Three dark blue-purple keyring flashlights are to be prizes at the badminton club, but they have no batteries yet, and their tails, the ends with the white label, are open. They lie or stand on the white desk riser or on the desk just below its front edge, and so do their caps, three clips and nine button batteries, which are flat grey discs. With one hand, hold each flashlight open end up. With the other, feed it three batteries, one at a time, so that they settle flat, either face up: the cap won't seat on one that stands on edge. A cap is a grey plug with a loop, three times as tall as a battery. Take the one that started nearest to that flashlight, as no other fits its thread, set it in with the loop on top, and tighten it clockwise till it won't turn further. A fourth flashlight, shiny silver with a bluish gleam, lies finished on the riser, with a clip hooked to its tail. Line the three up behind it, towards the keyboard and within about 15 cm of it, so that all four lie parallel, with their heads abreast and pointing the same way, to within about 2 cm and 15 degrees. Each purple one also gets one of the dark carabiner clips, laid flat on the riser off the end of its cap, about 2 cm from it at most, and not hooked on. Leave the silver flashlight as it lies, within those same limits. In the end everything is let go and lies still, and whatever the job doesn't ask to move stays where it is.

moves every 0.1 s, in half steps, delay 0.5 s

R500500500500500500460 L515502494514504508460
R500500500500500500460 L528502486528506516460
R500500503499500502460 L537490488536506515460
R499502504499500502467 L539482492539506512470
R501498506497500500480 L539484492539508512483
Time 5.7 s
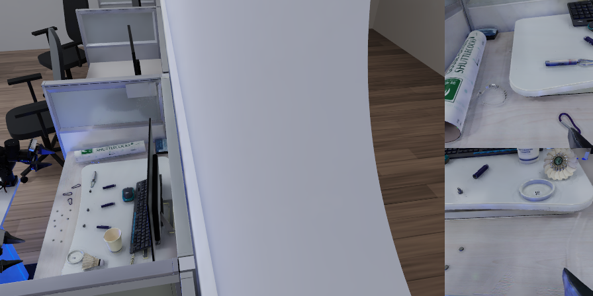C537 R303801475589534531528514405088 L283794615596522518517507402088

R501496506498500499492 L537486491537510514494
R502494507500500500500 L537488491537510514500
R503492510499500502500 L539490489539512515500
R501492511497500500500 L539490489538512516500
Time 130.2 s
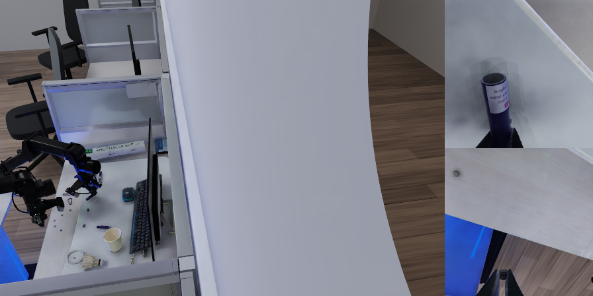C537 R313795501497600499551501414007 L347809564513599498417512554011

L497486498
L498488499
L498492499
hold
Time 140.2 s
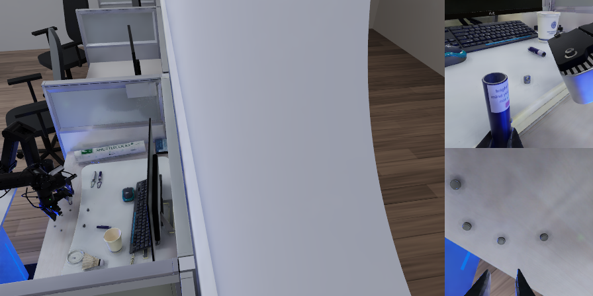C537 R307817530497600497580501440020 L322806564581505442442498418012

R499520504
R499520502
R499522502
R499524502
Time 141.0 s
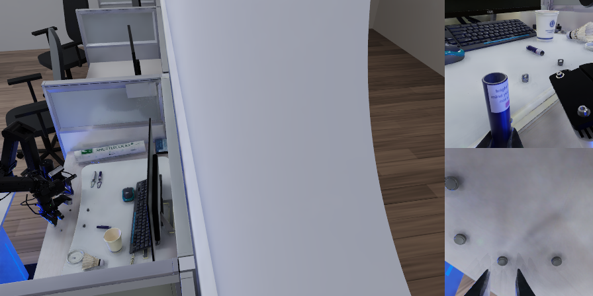C537 R306825530498600498585501447020 L322806564581506442442497419012

R497510500
R497508500
R497508500
R497508500
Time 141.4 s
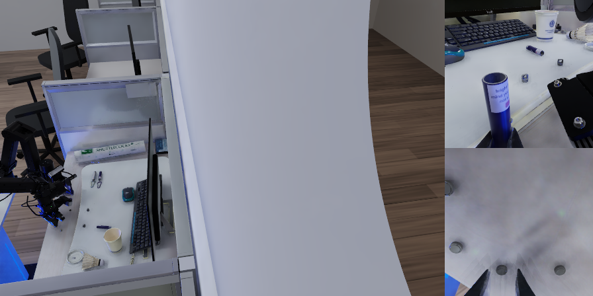C537 R306827530498600498585501447020 L322806564581506442442497419012

R499506502
R499504502
hold
hold
R499502502502500501480
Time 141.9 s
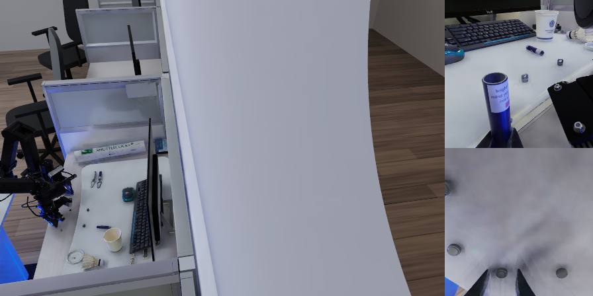C537 R306828530498600498585501447020 L322806564581506442442497419012

R499502502502500501480
R501502498500500500492
R502502497500502500494
R502502497500502500494
R501502498500500500494
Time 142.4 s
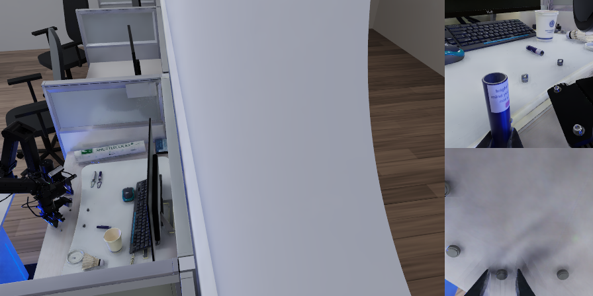C537 R306828530498600499585501448008 L322806564581506442442497419012

R501490498
R502478497
R504452498497502500494
R506428499
R510416503500504500494
R512416504
R512422501500506500494
R512424501499506502494 L498506476
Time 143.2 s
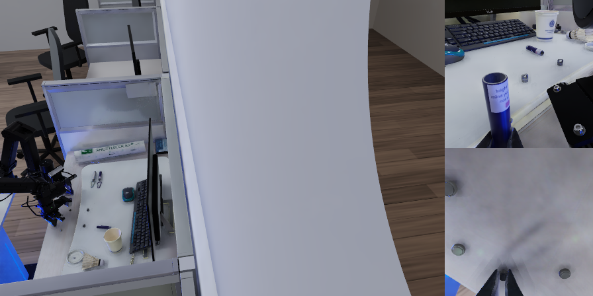C537 R306826530497600498585501448007 L322806564581506442442497419012

R512424501499506502494 L494512452
R510438500 L494512452
R508456499496504502494 L497510452
R512468501496504502494 L499510446
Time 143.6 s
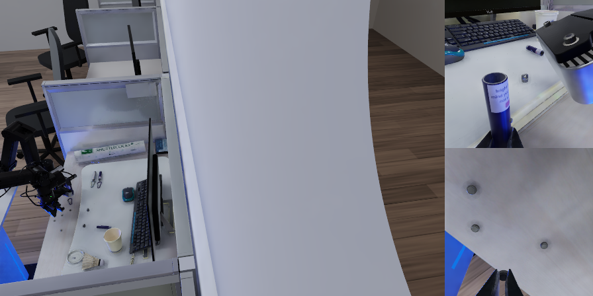C537 R309810533498600499585501447007 L322806564581506442442497419012

R512474501 L494510445
R510480497 L498508466
R510488497 L501504476
R510494500 L500502477
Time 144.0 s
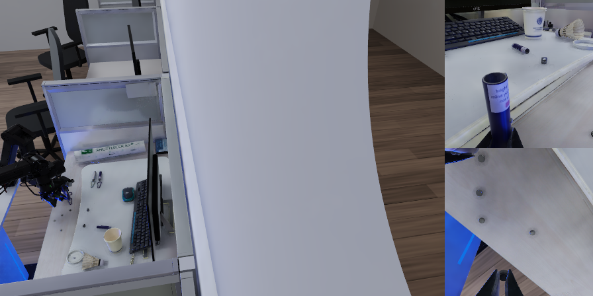C537 R312799535499600499584501445007 L320808554580506440440498420012

R512496501 L498502476
R510494500 L500506480
R507494498 L501508488
R504494495 L500506490
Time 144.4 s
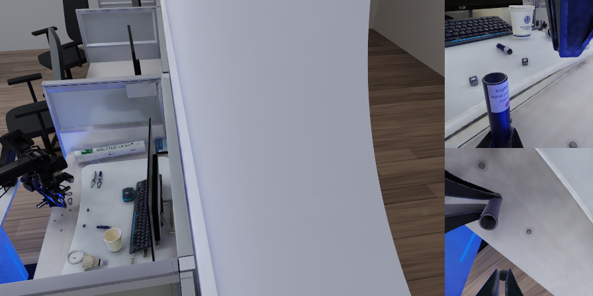C537 R314796536498600499583501445007 L319810545580506440440498420012

R502494494 L500506490
R502494494 L500506487
R502494494 L501506488
R502496494 L502506494
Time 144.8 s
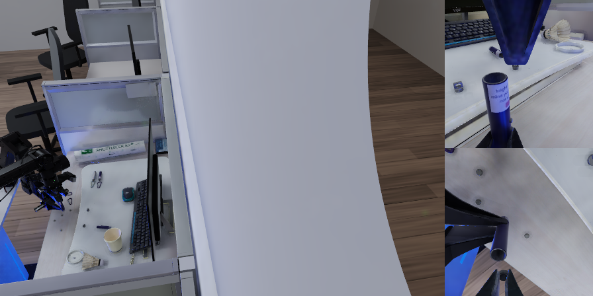C537 R316796538498600498583501444007 L318809540580505440440498420012

R502496497 L501506498
R501496498 L502506501
L503506502
L503506502
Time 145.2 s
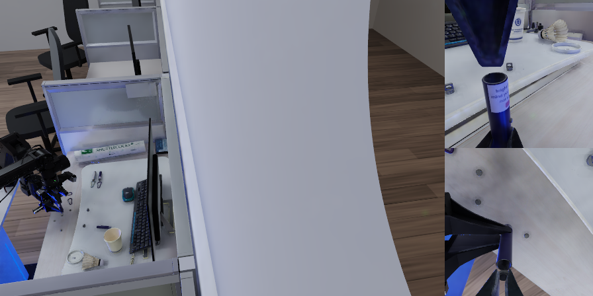C537 R316796537498600498583501444007 L318809537580505440440498420012

L503506502
L503504502
hold
hold
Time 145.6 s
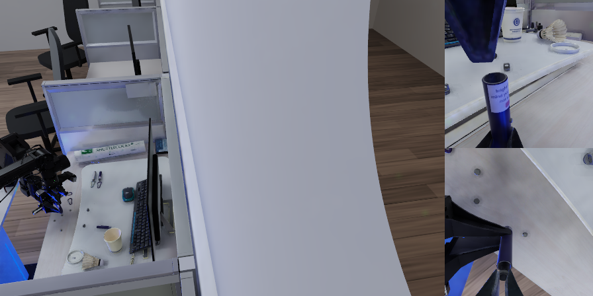C537 R316795537498600498583501444007 L318809537580505441441498420012

hold
hold
R498506499
R500512497
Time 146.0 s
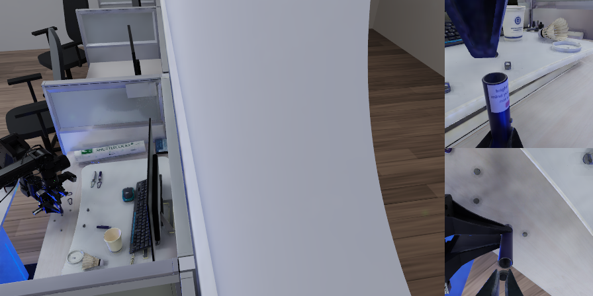C537 R316795537498600498583501444007 L318810537581506441441498419012

R501510498
R504504501
R503502502
hold
R502498504
R502496504
R500496503
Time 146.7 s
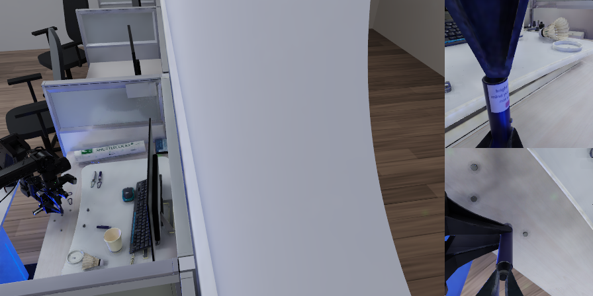C537 R316798536497600497583501444007 L318810537581506441441498419012

R500496503
R500496503
R502496501
hold
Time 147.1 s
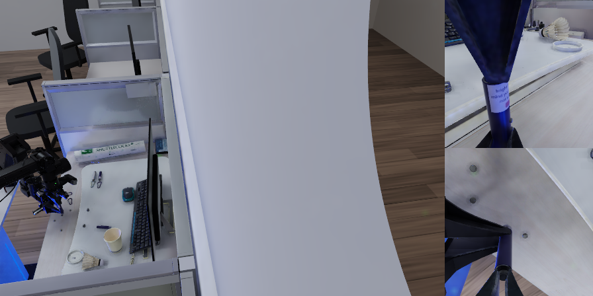C537 R316799536497600497583501444007 L318810537581506441441498419012

hold
hold
hold
hold
hold
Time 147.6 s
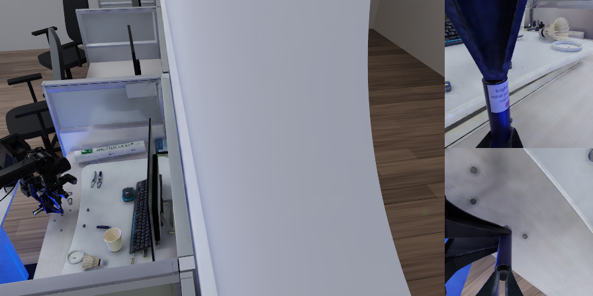C537 R316798536498600498583501444007 L318810537581506441441498419012

R500500503
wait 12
R500500500500502500515
R500500500500502500515
R500500500500500500510
hold
hold
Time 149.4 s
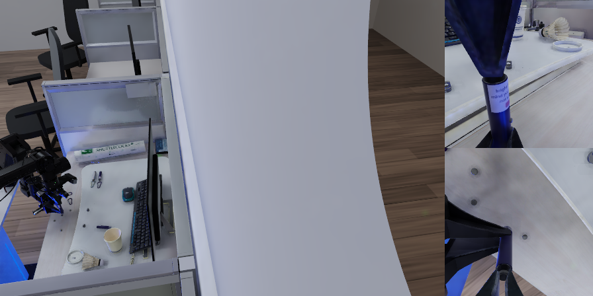C537 R316798537498600498583501444007 L318810537581506441441498419012

hold
R500488500
R500476500
R490486500 L502496530
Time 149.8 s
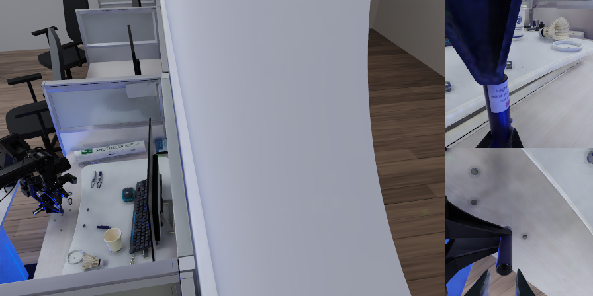C537 R316798537498600498583501444020 L318810537581506441441498419012

R480502500 L503490558
R483504502 L503486548
R486498505 L502482544
R485498503 L499486554
R481502505 L505482572
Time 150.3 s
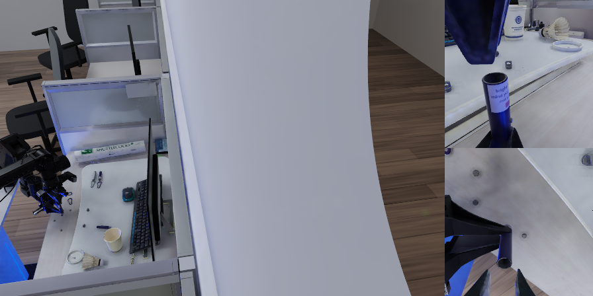C537 R316795537498600498583501444020 L318811539581507442442498419012

R488498506 L501486541
R492516504 L499486537
R492534501 L500488553
R491538506 L504488564
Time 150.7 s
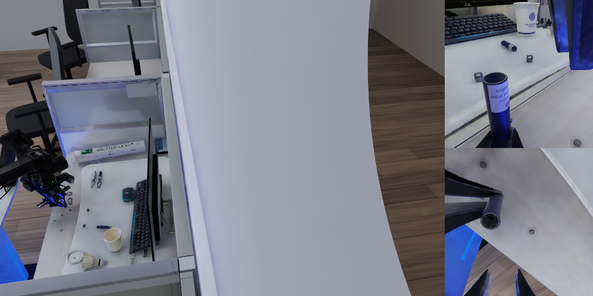C537 R312797537497600497583501444020 L319810551582508443443498418012

R488548509504502498500 L501488551
R487558507 L499490544
R492538507 L497494528
R493536510507502498500 L495498506
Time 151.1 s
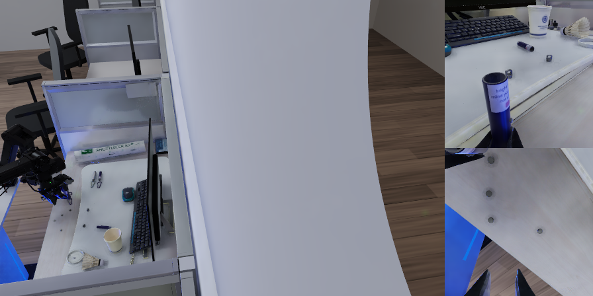C537 R309802537496600496583501444020 L320808562582507443443497418012

R490544510507502498500 L496498495
R490536507 L498498496
R490528510 L498498496
R491530508 L497498498
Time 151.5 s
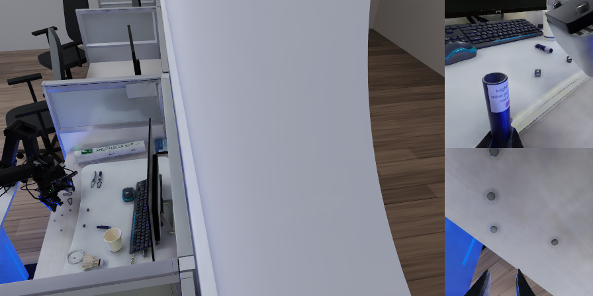C537 R306812537496600496583501444020 L321807572582506443443497418012

R491526506 L497498498
R495522506
R498522503
R499520502
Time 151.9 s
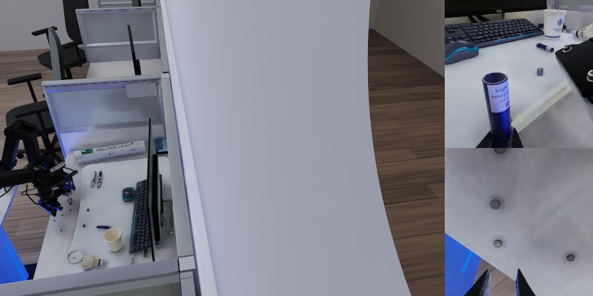C537 R304820538497600497582501443020 L321807572581506442442497418012

R499518502
R500516503
R500516503
R499514502
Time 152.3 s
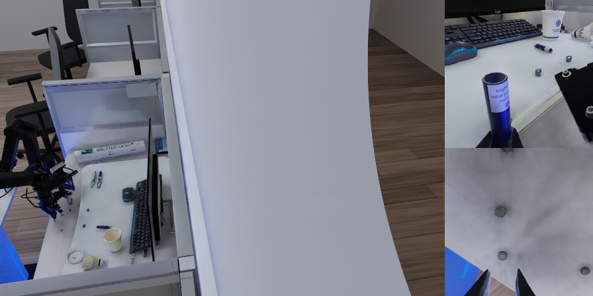C537 R303824538498600498582501443020 L321806572581506442442497419012

R499512502
R499510502
R499506502
R499504502
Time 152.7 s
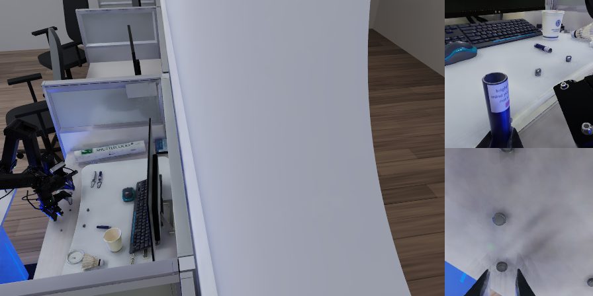C537 R303827538498600498582501443020 L321806572581506442442497419012

R499504502
R499504502
R499504502
R499504502
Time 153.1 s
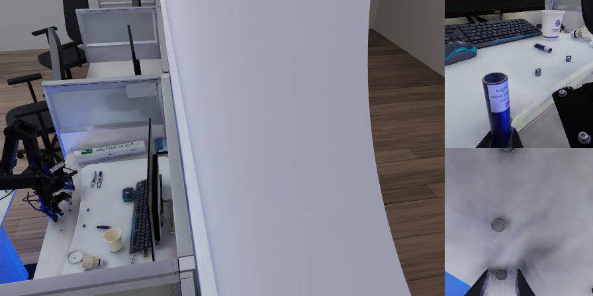C537 R303828538498600498582501443020 L321806572581506442442497419012

R499504502
hold
R499504502500500500480
R499504502500500500480
R498504499499500502492
R500504497499500502494
R498502499499500502494
R498504499499500502494
R498492499
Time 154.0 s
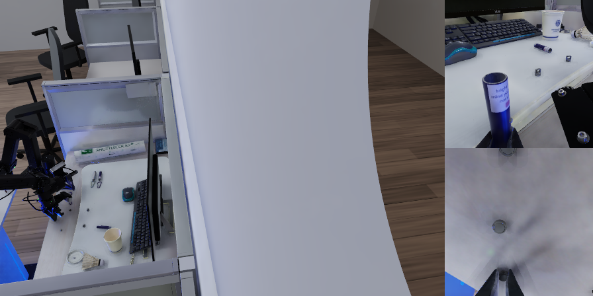C537 R303828539498600499582501443007 L321806572581506442442497419012

R498478499
R502452497
R507426498
R514414495 L499504479
R519412492 L498506460500500503490
R520418490 L498508456
R519420489 L499514449502496504490
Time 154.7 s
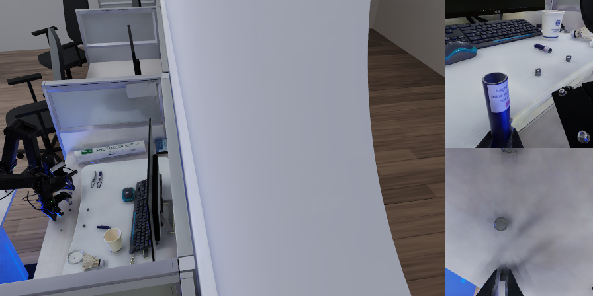C537 R303826539496600498582502443007 L321806572581506442442497419012

R517422491 L497516438
R516434489 L499516439
R518450486 L500514444
R518464486 L500510447
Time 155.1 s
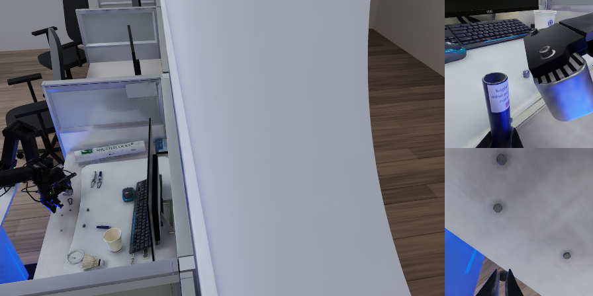C537 R306811539497600499582502442007 L320806565580506440440497420012

R519472489 L498510453
R512480491 L501510473
R509486492 L501508478500494500490
R510490493 L503504480
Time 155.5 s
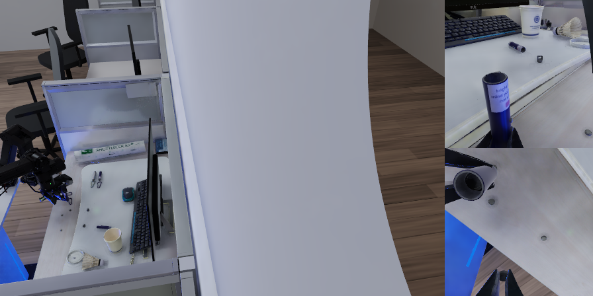C537 R311799539498600499582502442007 L319809552580508440440497420012

R513492493 L501502478498498499490
R512494494 L502504484
R506494495 L501504488498498499490
R504492495 L502502491
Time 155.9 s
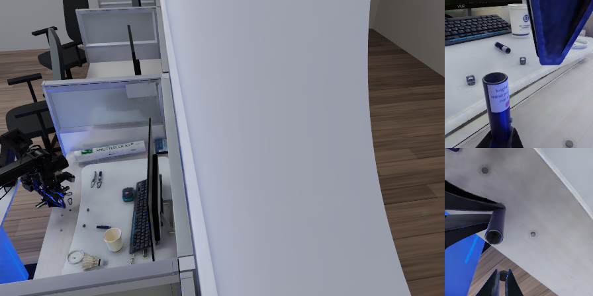C537 R314796538497600498582502442007 L318810544580507441441498419012

R501492496 L503500490
R499492494 L501500488
R498492496 L501500488
R498492496 L502502494
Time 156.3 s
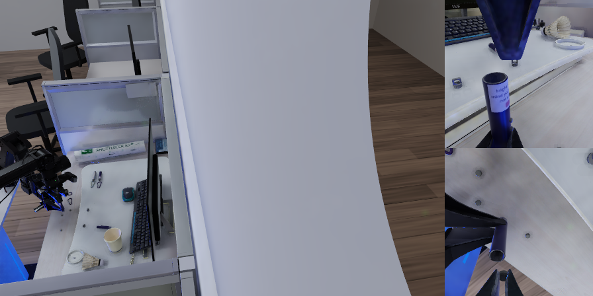C537 R316796538497600498582502442007 L318810540580507440440498420012

R500494497 L503504500
R501494498 L502506504
R501494498 L502506504
R500496500 L503506502
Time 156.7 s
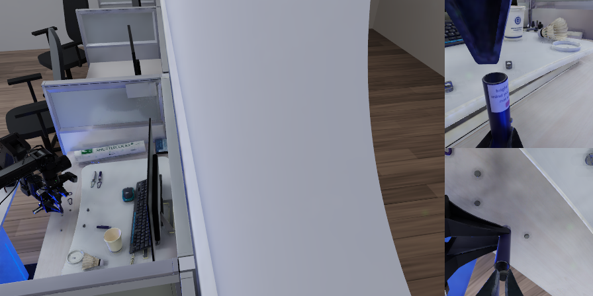C537 R316796537497600498582502443007 L317810537580505441440498420012

L503504502
hold
hold
hold
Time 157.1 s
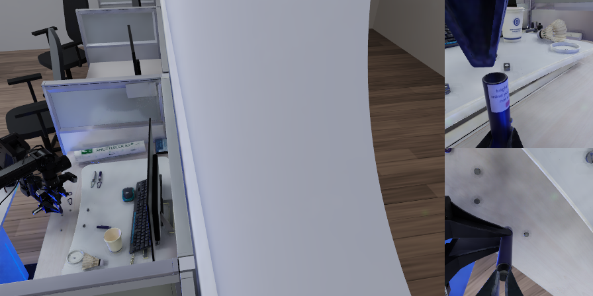C537 R316796537496600498582502443007 L317810537580506441441498419012

R498504499
R500510497
R500512500
R502512501
R502510501
R502506501
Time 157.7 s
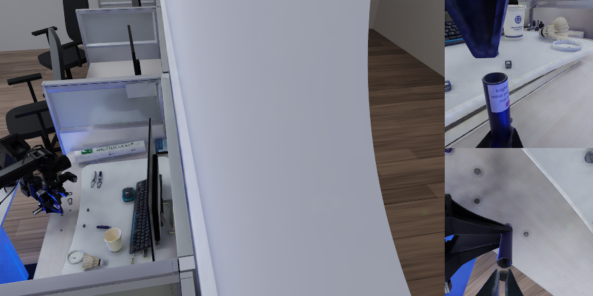C537 R316796537496600498582502443007 L318810537581506441441498419012

R502504501
hold
hold
hold
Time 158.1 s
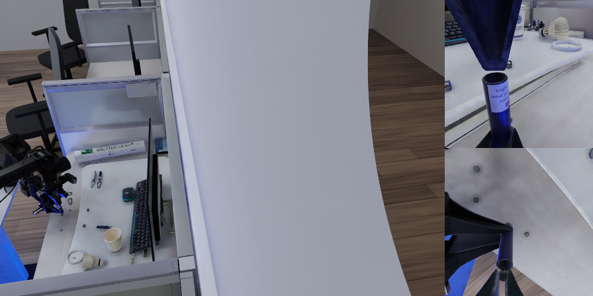C537 R316797537496600498582502443007 L318810537581506441441498419012

hold
hold
hold
R502500501
R503502502
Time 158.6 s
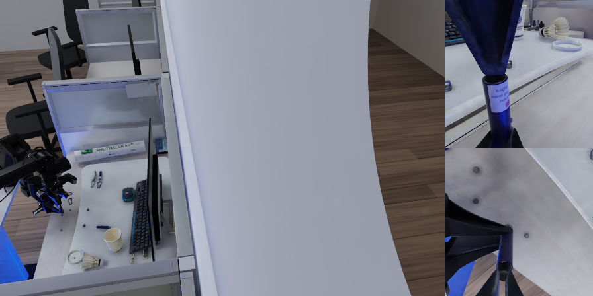C537 R316798537497600498582502443007 L318810537581506441441498419012

R504502501
hold
R500504500
R500504500
R500504500
R500504500
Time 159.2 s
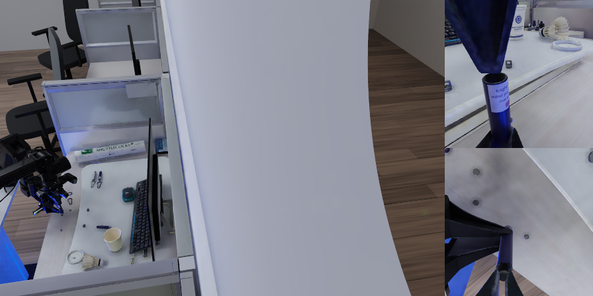C537 R316797537497600499582502443007 L318810537581506441441498419012

R498504499
hold
hold
hold
R500502500500500500515
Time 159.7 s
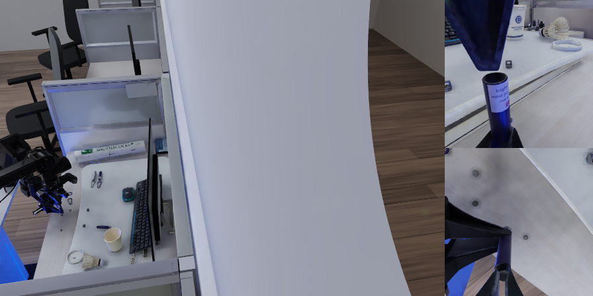C537 R317798537497600499582502443007 L318810537581506441441498419011

R500500500500500500515
R500500500501500498510
hold
R502496501
R503492502
R502482501
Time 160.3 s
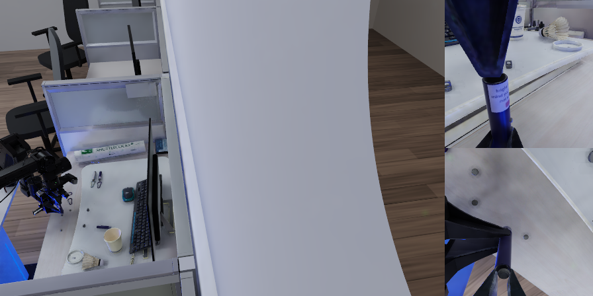C537 R316798537497600498582502443019 L318810537581506441441498419011

R500474500
R526480502502488497495
R554494506502476494495
R571514506502468491500
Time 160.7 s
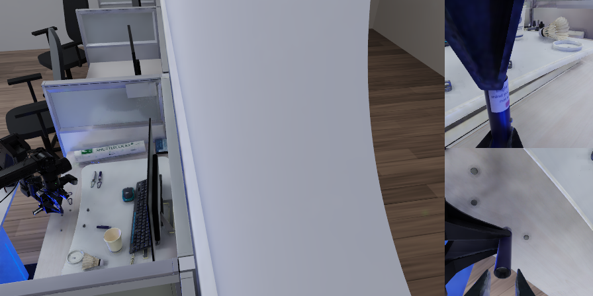C537 R316798537497600498582502443020 L318810537581506441441498419011

R573524503502466491500
R549520502502474494500
R542524504503476492500
R546526510506474489500
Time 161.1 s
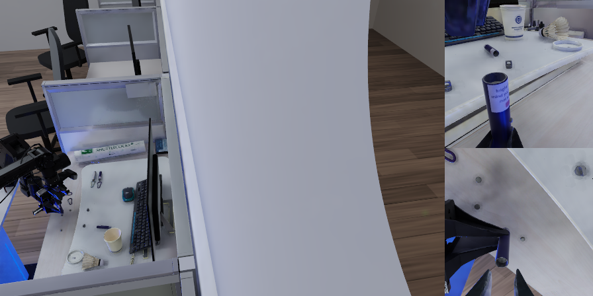C537 R322793539501600503586501449016 L318810537581506441441498419011

R548528509506476489500
R541528506503480492500
R531528506501484496500
R522526507500488497500
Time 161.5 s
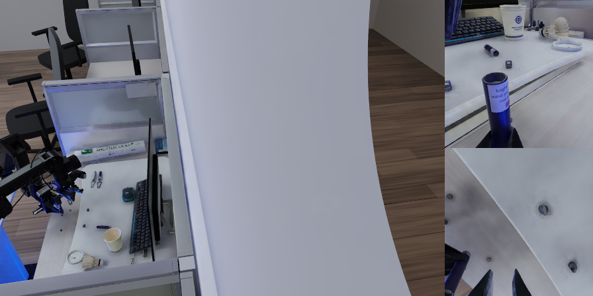C537 R332796539506600505593497464016 L318810537581506441441498419011

R518520506501490498500
R515516504501492498500
R512516504501494498500
R511518506501494498500
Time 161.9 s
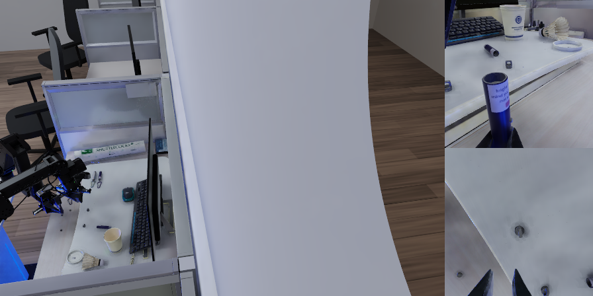C537 R340800540510599509597492476016 L318810537581506441441498419011

R512520504501492498500
R513520503501492498500
R508514503
R503506502
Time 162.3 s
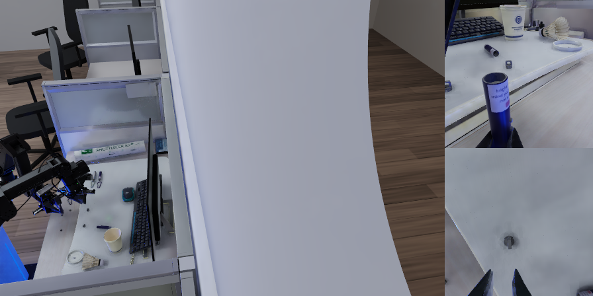C537 R343802540512599510598490481016 L318810537581506441441498419011

R500506503
R500506503
R500504503
R500504503
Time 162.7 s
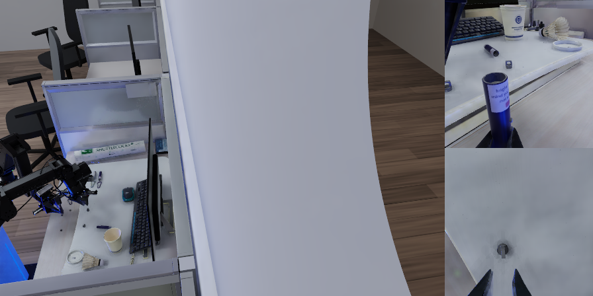C537 R344805541513599510598489485016 L318810537581506441441498419011

R500504503
hold
hold
hold
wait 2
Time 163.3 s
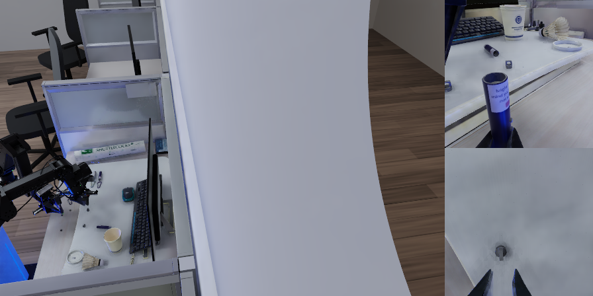C537 R344805541512599511598489486016 L318810537581506441441498419011

hold
R500510500499502502500
R500520500496504505500
R500522500496504505500
